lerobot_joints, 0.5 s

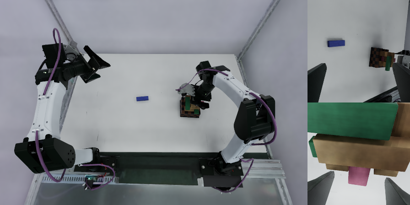R joints 15 102 80 -65 -8 -71, 320 -232 95, 1 15 -99, 100 -7 0, 70. L joints 10 76 79 -39 34 -34, 366 264 299, 75 -42 -51, 11 -68 72, 92. Camera -103 13 852, 48 2 -88, 2 -100 -1
{"right_j1.pos": 15.0, "right_j2.pos": 101.7, "right_j3.pos": 80.1, "right_j4.pos": -64.5, "right_j5.pos": -7.7, "right_j6.pos": -70.6, "right_grip.pos": 76, "left_j1.pos": 10.2, "left_j2.pos": 76.4, "left_j3.pos": 79.1, "left_j4.pos": -39.2, "left_j5.pos": 33.7, "left_j6.pos": -34.1, "left_grip.pos": 100}

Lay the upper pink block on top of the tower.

{"right_j1.pos": 15.0, "right_j2.pos": 101.7, "right_j3.pos": 80.1, "right_j4.pos": -64.5, "right_j5.pos": -7.7, "right_j6.pos": -70.6, "right_grip.pos": 18, "left_j1.pos": 10.2, "left_j2.pos": 76.4, "left_j3.pos": 79.1, "left_j4.pos": -39.2, "left_j5.pos": 33.7, "left_j6.pos": -34.1, "left_grip.pos": 100}
